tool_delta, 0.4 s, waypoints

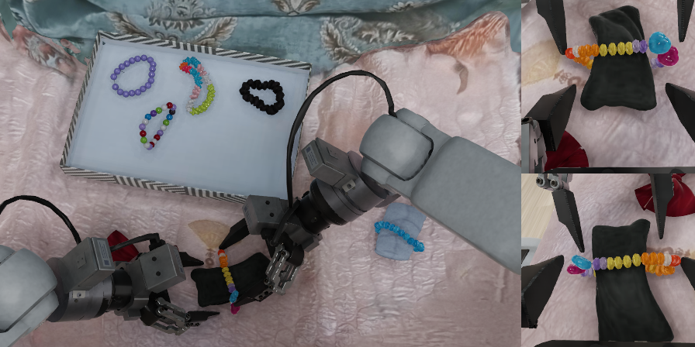R -44 1034 277, -73 56 -39, -24 32 92, 94. L -74 1048 262, 71 68 17, 32 -9 -94, 77. Camera 1062, 0 92 38, 100 0 0

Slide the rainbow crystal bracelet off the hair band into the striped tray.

R499501507500500500460 L501499504500500500459
